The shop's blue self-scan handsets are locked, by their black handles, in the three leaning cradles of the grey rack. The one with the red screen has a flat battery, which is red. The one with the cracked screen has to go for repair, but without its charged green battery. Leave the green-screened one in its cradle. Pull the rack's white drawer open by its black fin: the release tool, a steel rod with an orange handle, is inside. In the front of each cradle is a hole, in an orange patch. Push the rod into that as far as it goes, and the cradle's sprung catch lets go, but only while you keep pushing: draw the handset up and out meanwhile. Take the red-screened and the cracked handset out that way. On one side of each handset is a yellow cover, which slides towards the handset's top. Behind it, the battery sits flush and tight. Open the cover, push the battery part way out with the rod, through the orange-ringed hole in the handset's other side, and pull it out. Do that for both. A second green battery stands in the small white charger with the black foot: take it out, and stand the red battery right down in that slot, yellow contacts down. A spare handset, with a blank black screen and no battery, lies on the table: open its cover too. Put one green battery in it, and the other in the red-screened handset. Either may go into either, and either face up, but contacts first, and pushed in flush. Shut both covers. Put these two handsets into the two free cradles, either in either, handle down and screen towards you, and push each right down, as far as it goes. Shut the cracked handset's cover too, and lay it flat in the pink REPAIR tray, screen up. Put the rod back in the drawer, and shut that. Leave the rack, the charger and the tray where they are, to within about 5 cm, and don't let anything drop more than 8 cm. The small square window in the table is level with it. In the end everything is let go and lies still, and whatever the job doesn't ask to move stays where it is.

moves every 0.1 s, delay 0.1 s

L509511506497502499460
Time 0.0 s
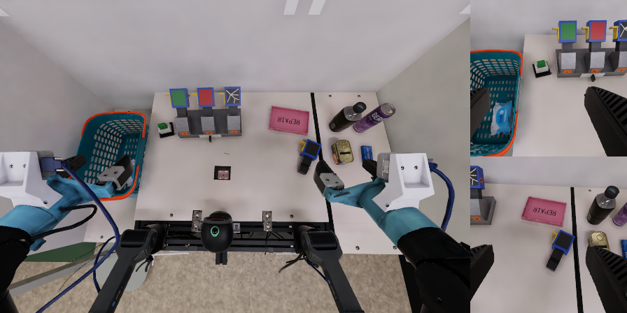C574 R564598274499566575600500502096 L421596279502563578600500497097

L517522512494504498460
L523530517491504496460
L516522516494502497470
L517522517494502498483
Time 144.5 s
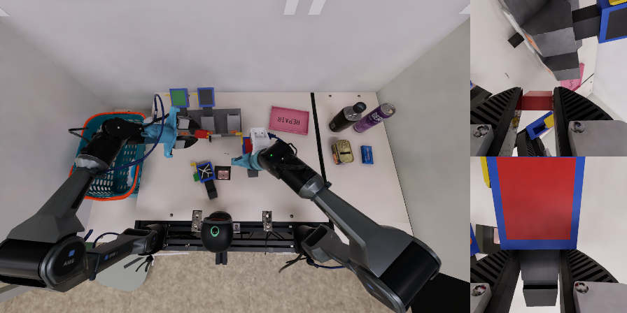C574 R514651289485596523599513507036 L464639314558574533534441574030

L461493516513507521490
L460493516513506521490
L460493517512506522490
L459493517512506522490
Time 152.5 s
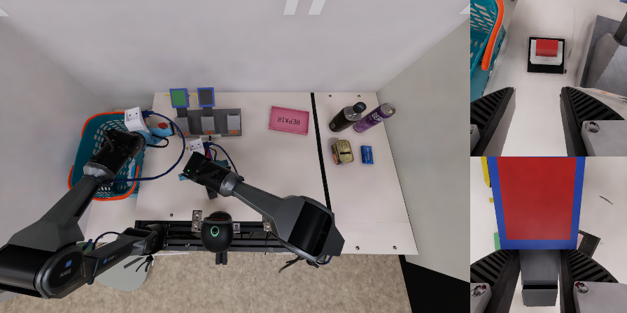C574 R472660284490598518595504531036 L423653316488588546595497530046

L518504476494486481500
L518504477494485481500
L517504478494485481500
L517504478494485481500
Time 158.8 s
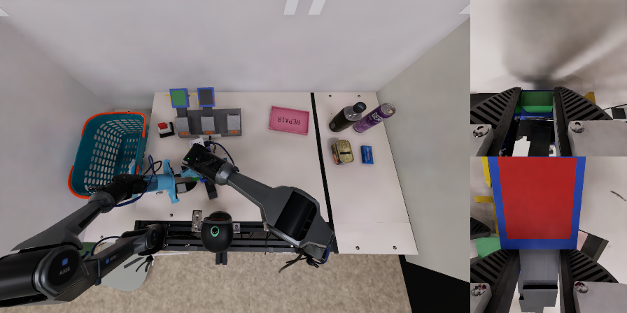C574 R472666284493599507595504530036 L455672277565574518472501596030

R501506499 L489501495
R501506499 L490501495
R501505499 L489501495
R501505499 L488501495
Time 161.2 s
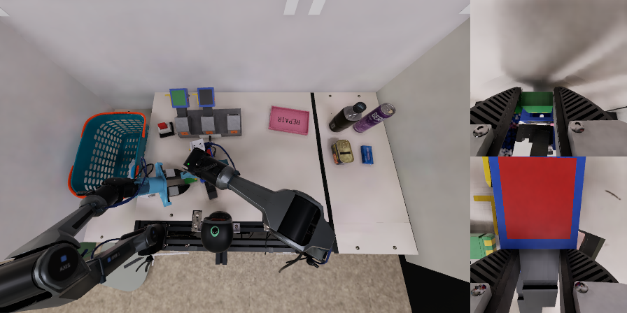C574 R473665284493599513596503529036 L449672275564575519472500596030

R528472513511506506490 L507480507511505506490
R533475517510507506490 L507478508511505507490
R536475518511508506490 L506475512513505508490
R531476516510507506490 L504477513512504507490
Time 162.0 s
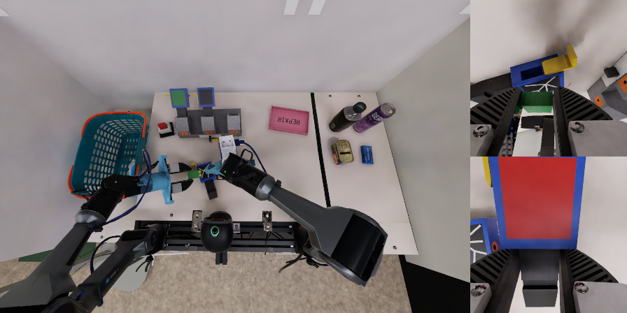C574 R496659289491595529599505515036 L456659279558577526489476596030

R530477516511507508490 L525481529504505504490
R531477515512507508490 L527481531504506504490
R520478512510505506490 L528481532504504503490
R508480509507502504490 L529481533505502502490
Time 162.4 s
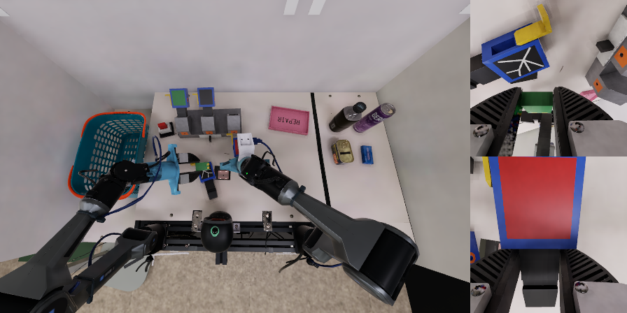C574 R507657292489592537599509508036 L465653286558578524498471596030

R499481507506500504490 L530481532505500501490
R497481506505499504490 L529481531505499501490
R498482506505499503490 L526482529505499500490
R499482505505499503490 L523484526505499500490
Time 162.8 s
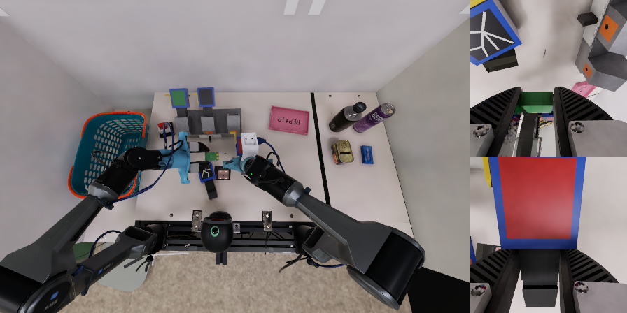C574 R508657293488591539599510507036 L474647294557578526501468595030

R498485504504500503490 L519487523504499500490
R498490503503500502490 L516489520504499500490
R499494503 L511492515503498500490
R499497502 L511495511503498500490
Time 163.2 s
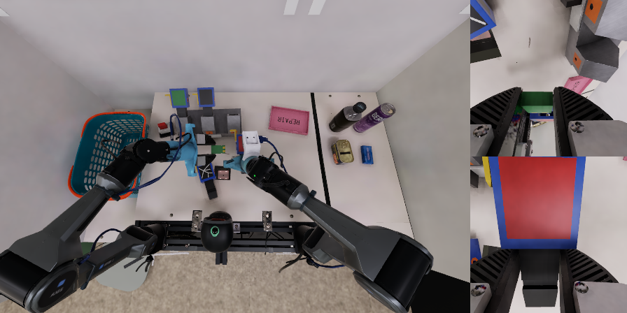C574 R508653294486590542599512507036 L480644299557578527502466594030

R499498501 L512497510
L513497510
L513496510502499499490
L513496510503499499490
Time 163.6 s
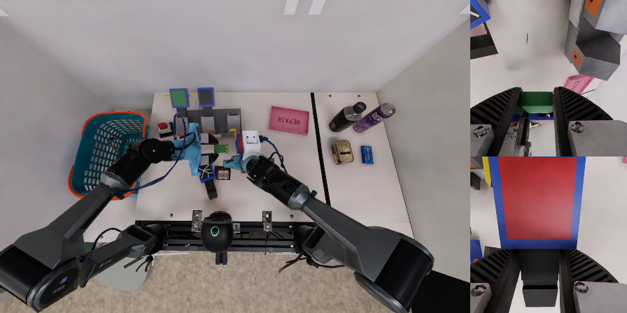C574 R508653294486590542599512507036 L483644299556578527502466594030

L513496509503499499490
L511497509503498499490
L508496509502498499490
L506496509502498499490
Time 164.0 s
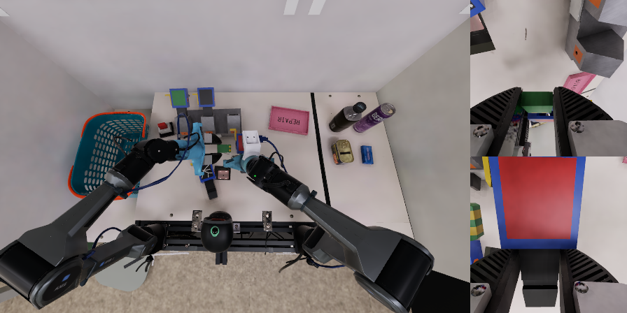C574 R508653294486590542599512507036 L485644300556578527502466594030

L505496509503499499490
L505496508503499499490
L505496508503499499490
L504496507
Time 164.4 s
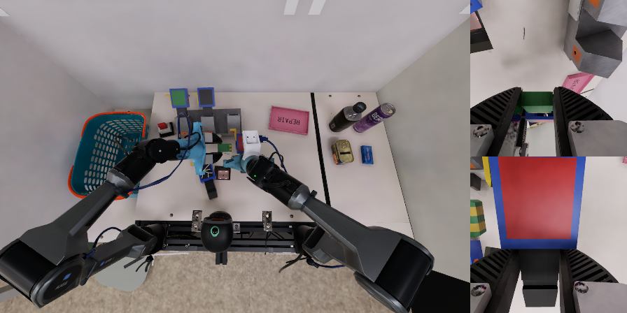C574 R508653294486590542599512507036 L486644301556578529501465594030

L503497504
L501498502
hold
hold
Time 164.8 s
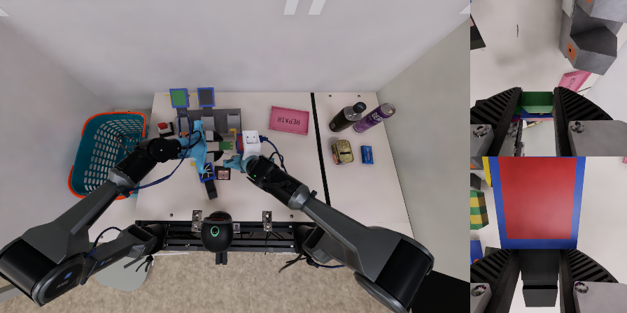C574 R508653294486589542599512507036 L486643302556577530500463593030

hold
R497500499
R494500499
R494500499
R494501498
R493503497
R495504497
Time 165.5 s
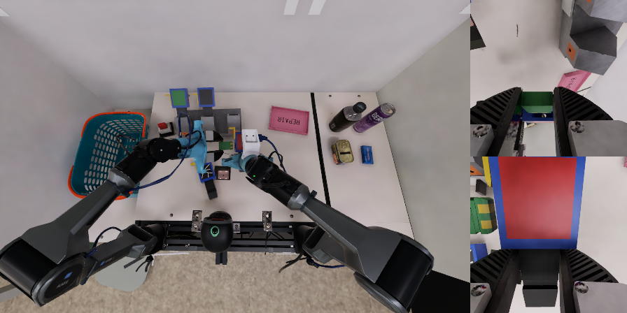C574 R506651295485589544599514506036 L486643302556577530500463593030

R498505497
R500506496498500497490
R501506496498500497490
R501506496498500497490
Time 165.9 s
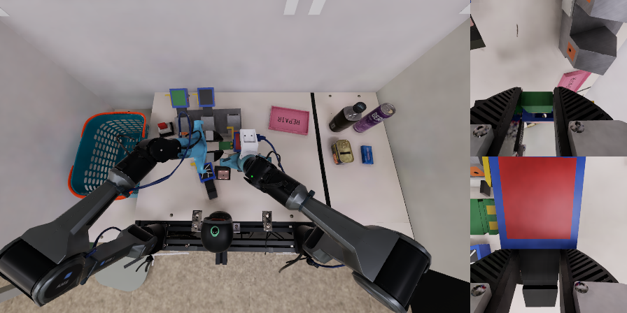C574 R505651295485589544599514506036 L486643302556577530500463593030

R501505497
R501503498
hold
hold
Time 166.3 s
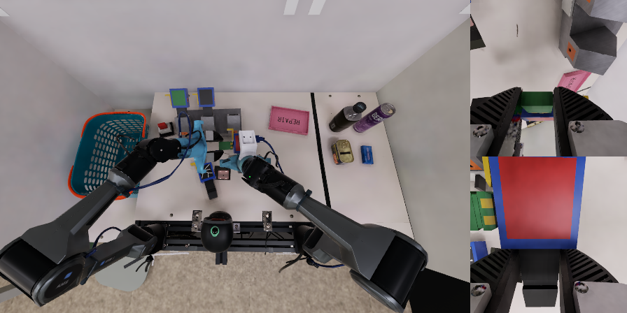C574 R505652294486590542599512506036 L486643302556577530500463593030

hold
R498500500501500501490
R496500500
R494499500501499501490
R493499501
R493499501501498502490
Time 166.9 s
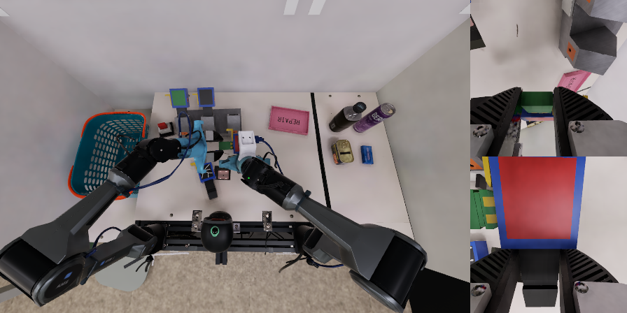C574 R504652294487589543599512506036 L486643302556577530500463593030

R492499501501498502490
R494499501
R495499501
R496499501
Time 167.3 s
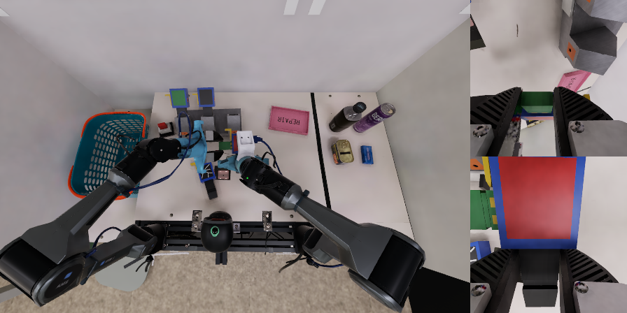C574 R503652294486589543599512507036 L486643302556577530500463593030

R496499501
R496499500
R496499500
R496499500
R497499500
hold
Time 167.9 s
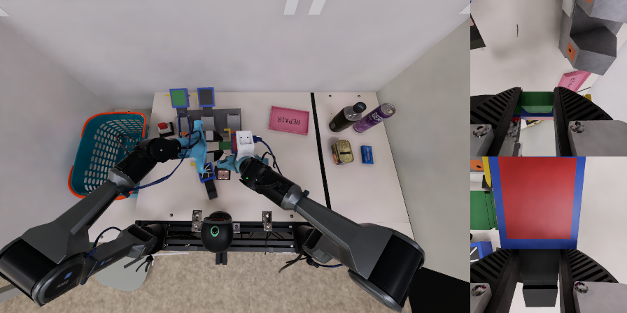C574 R503652294485589543599513508036 L486643302556577530500464593030

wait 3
L505501500
L509501501501500501490
L512501501
L513501501502499502490
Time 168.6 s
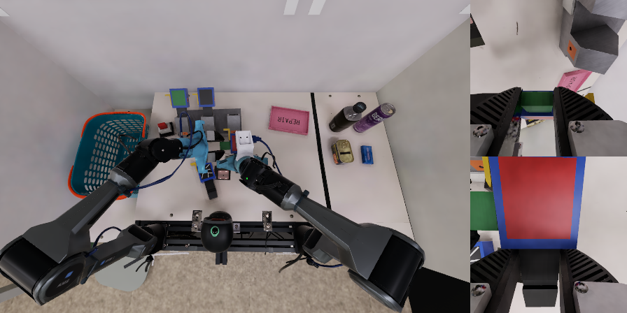C574 R502652294484589544599513509036 L488644302556577530500464593030

L509501501
L505500501
L502500501501500501514
L502500501501500500512
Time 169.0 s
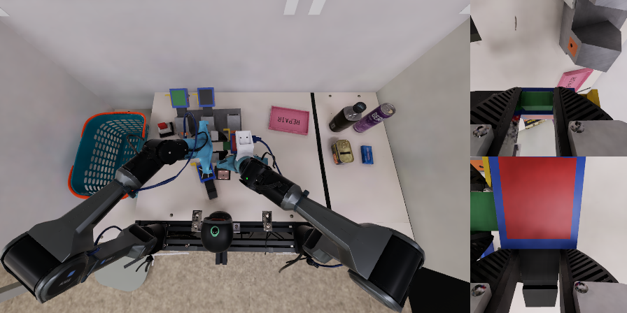C574 R502652294484589543599513509036 L490644302555578531499463593030

L502500501501500500510
hold
L501501499
hold
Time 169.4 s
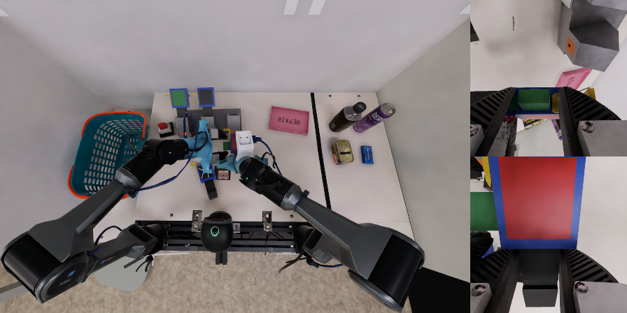C574 R502652294485589543599513509036 L490643302555577532499462593041

L493501498500502497500
L485501498500504494500
L478501496499505491500
L475499495500505490500
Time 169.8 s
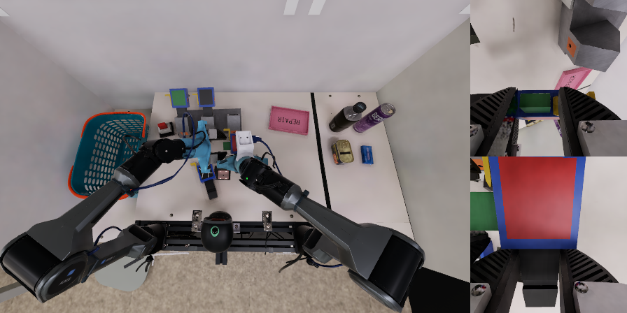C574 R502652294485589543599513509036 L487645302559575530500463593041

L483497494500504492500
L490497494500503495500
L495496495500502497500
L497497495
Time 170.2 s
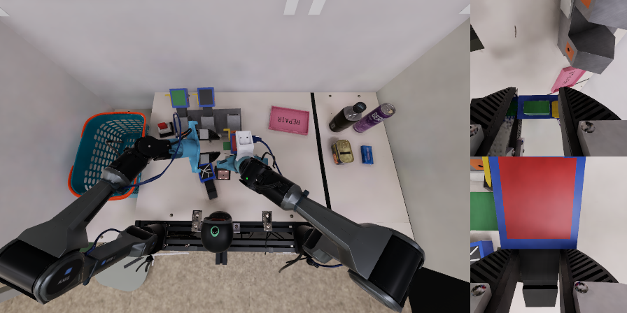C574 R502652294484589543599513509036 L483644302565571529500462592041

L497498496499501499460
L497498496499501499460
L497498496499500499473
L498498497500500499493
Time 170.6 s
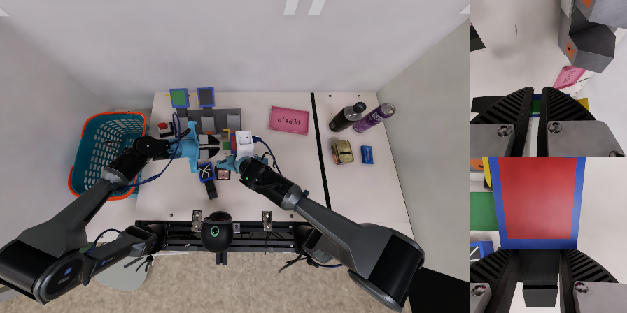C574 R502652294484589543599513509036 L483644302565570528501462593000

L499499498
hold
hold
L506501500
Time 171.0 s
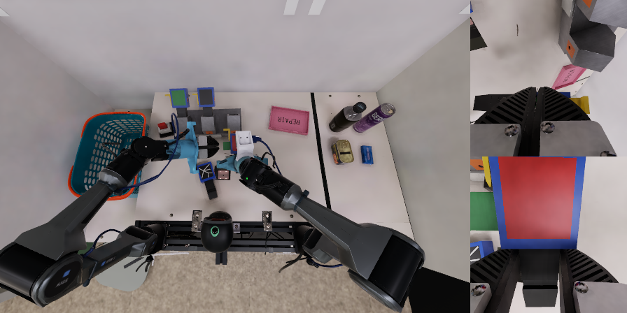C574 R502652294484589543599513509036 L482644301566570528501462593000

L511502501
L515502502
L519503503
L520503505
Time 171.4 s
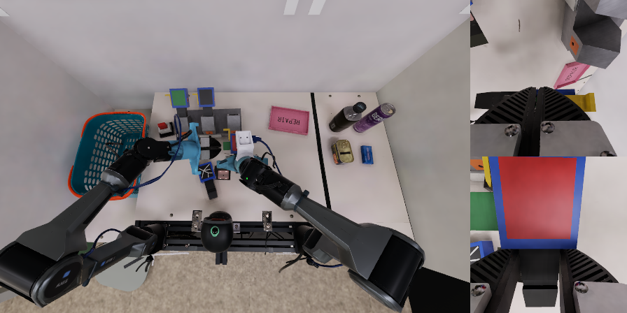C574 R502652294484589543599513509036 L485644300566570527502462593000

L521502506
L521502506
L521503506
L514503506
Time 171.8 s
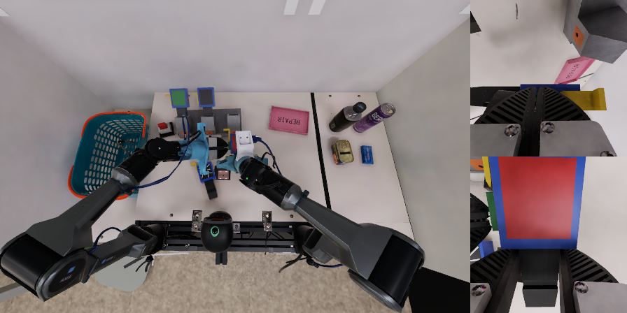C574 R502652294484589543599513508036 L492644301567570527500463593000

L508502505
L490500504
L475497505
L469496504
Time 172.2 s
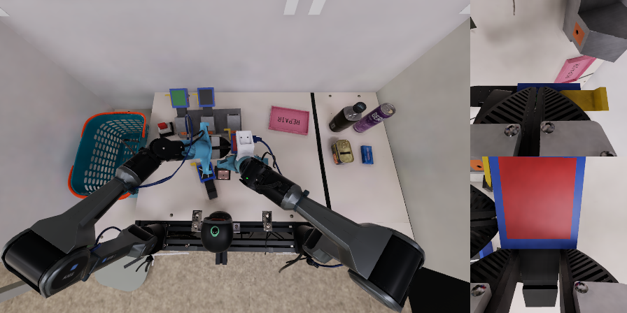C574 R503652294485589543599513508036 L492644301566570528500463593000

L477497501
L488499499
L495495512
L498488527
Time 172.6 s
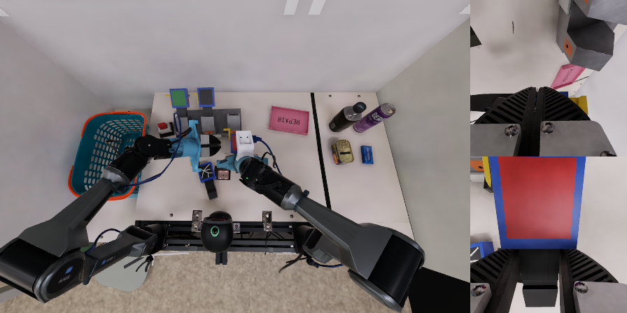C574 R502652294484589543599513508036 L484643303566570528500462593000

L499489526
L498491528
L498493527
L498492527
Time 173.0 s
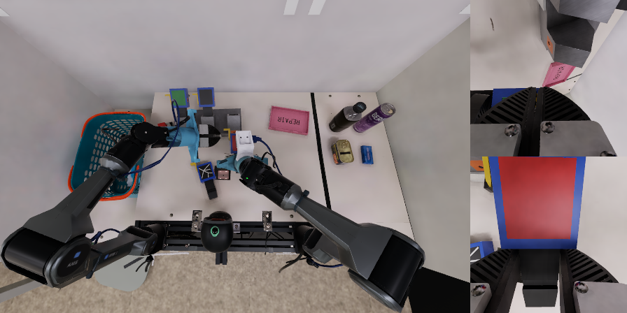C574 R502652294484589543599513508036 L484639311567569529500461592000

L498496519
L498497516
L498498515
L498498515
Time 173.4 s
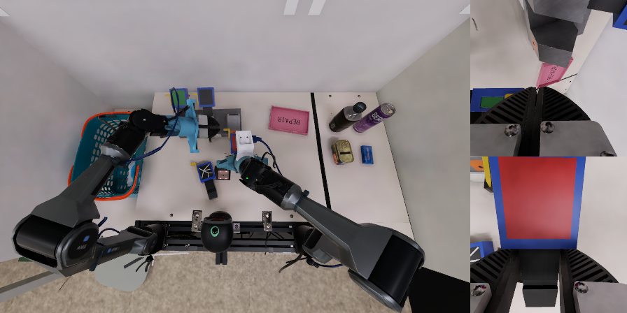C574 R502652294484589543599513508036 L484636317567569528500462592000

L498499514
L499499513
L499500512
L499500511
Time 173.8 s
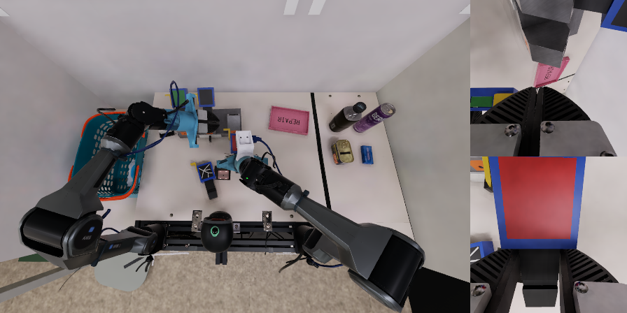C574 R502652294484589543599513508036 L484635320567569528501462593000

L499500511
L499500510
L499501508
L498503505
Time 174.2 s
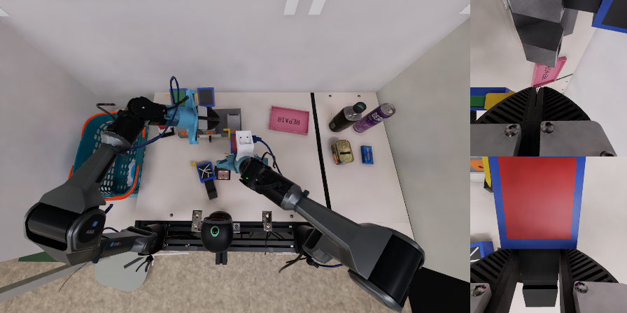C574 R502652294484589543599513508036 L484633323567569527501463593000

L499503504
L499504504
L499503504
L499503503
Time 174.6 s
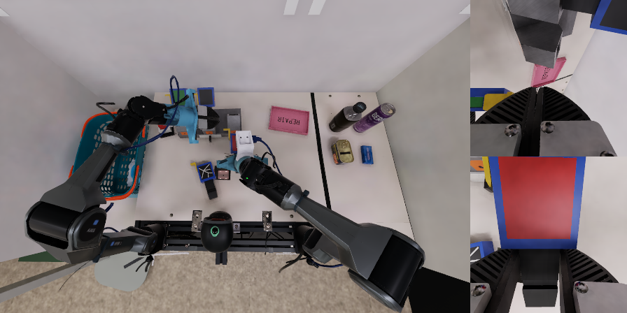C574 R502652294484589543599513508036 L484634323566570527501463593000

L499501502
hold
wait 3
L514502500
L528504500
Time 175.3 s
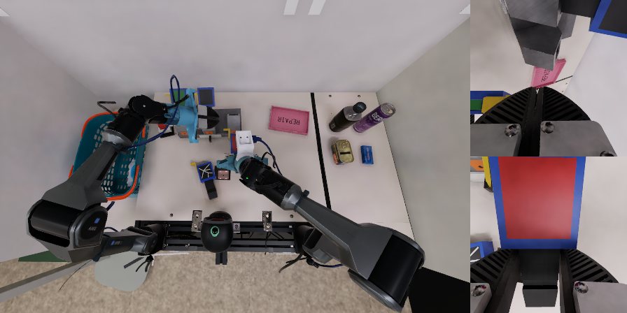C574 R502652294484589543599513508036 L484634324566570527501463593000

L525503500
L517501500
L508499500
L505502493
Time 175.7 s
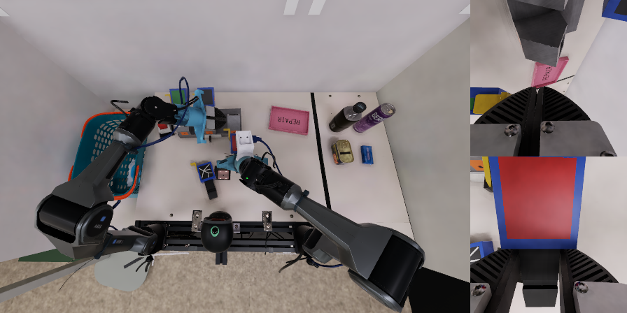C574 R502652294484589543599513508036 L489636324566570527501464593000

L504505485
L504508479
L504505479
L505502482
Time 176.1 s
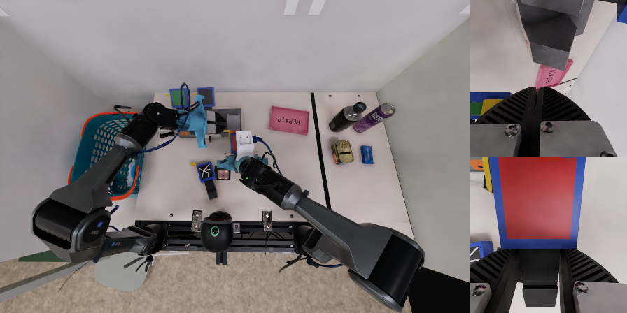C574 R502652294485589543599513508036 L489639320565571527500464593000

L505500487
L505499488
L505499488
L505500487
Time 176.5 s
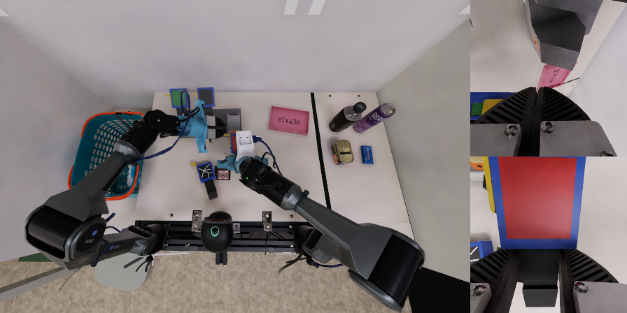C574 R503652294485589543599513508036 L489640317565571528500464593000

L505501486
L505501486
L505500488
L505499491
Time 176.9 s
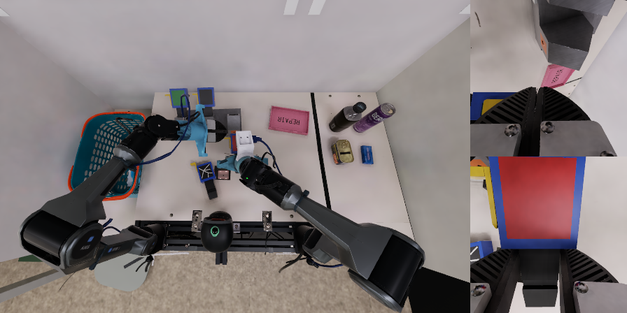C574 R503652294485589543599513508036 L489641314565571528500463593000

L505498493
L504497494
L504497494
L504497494
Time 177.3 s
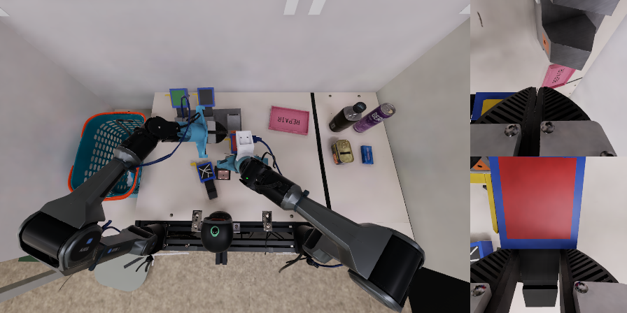C574 R503652294485589543599513508036 L490641313565571528500463593000

L504497495
L503498497
L502500497
L501500498
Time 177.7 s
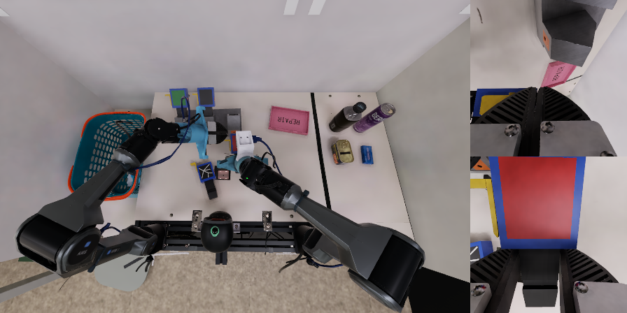C574 R503652294485589543599513508036 L490640313565570529500462593000

L501501498
L501501498
L501501498
L501501498
hold
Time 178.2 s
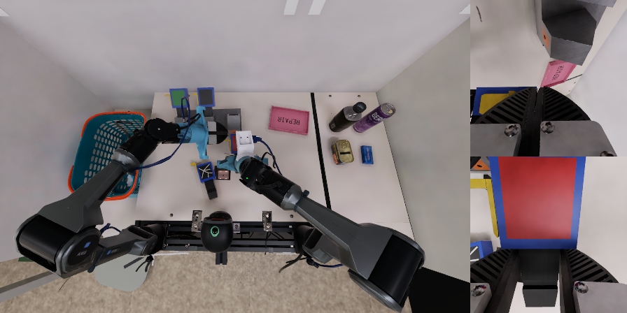C574 R503652294485589543599513508036 L490640313566570529500462592000

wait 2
L485498503
L471495506
L474495505
R500495514504501500490 L472493508
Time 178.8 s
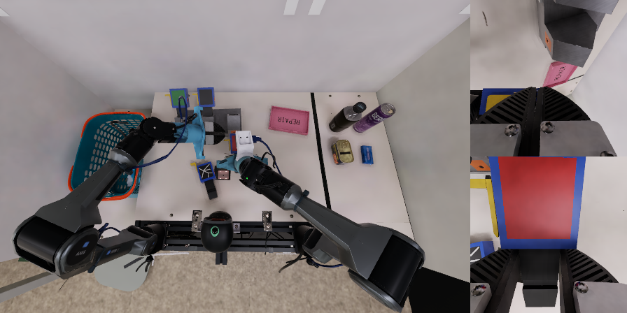C574 R502652294484589544599514509036 L486640312566571526502464593000

R500489528507502499490 L472491509
R499485537510503499490 L470490510
R501483543511504498490 L476496506503502505540
R502482544512504498490 L484501503505505509540
